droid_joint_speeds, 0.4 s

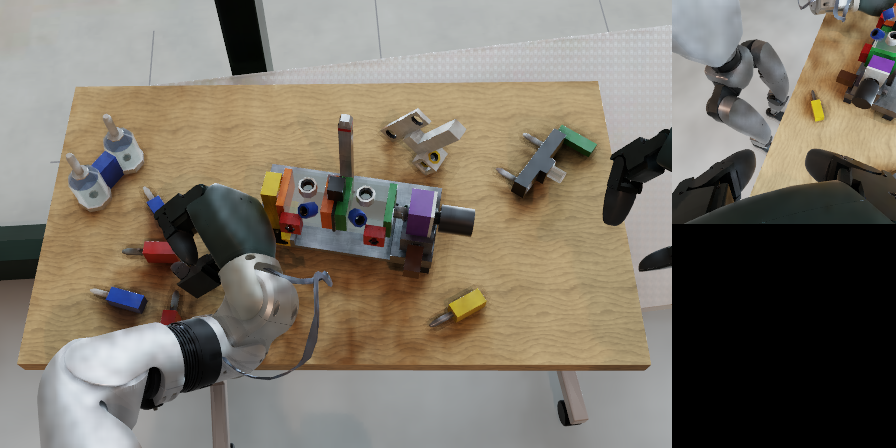R joints -32 -66 0 0 -2 15 62, 278 -219 245, -34 58 -73, 92 36 -14, 39, tips -27 53 125, -25 99 122, -53 37 50. L joints -57 31 -94 21 97 70 -69, 333 183 110, 4 71 -70, 100 -4 2, 32, tips 19 60 120, 21 99 117, 49 35 46. Camera 1 3 803, 46 3 -89, 1 -100 -3

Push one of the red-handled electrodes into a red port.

[0.01, 0.00, -0.01, -0.01, 0.00, 0.00, 0.00, 0.53, 0.000, 0.000, 0.000, 0.000, 0.000, 0.000, 0.000, 0.000, 0.000, -0.01, 0.01, -0.05, -0.01, -0.02, 0.03, 0.00, 0.60, 0.000, 0.000, 0.000, 0.000, 0.000, 0.000, 0.000, 0.000, 0.000]
